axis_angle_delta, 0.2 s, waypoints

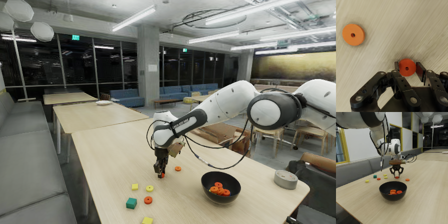R 765 59 17, 0 0 -100, -38 93 0, 35. Camera 200 578 550, 69 -69 -24, -71 -71 1

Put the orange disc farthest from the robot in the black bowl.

position: -0.7 -0.1 2.8; rotation: -0.05 0.99 0.09 0.1; gripper: 0.0
